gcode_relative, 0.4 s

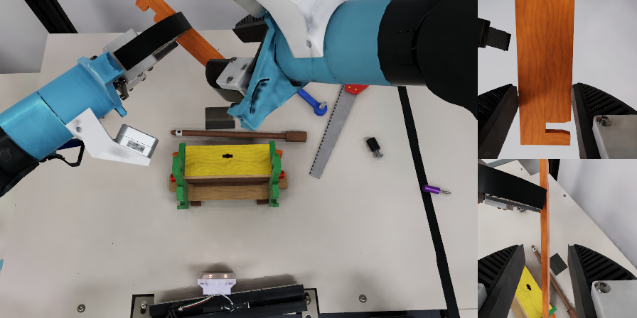R 340 -33 318, 50 56 -66, 81 -58 11, 42. L 377 37 301, 65 -76 -3, 39 37 -84, 52. Camera 105 -31 619, 34 -1 -94, -3 -100 0

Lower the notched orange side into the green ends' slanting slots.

T1 G91 G1 X8.1 Y16.3 Z-14.5 A-0.4 B-0.6 C-0.8 S26.9
T2 G91 G1 X-1.2 Y-0.8 Z1.3 A0.0 B-0.3 C-0.4 S35.4
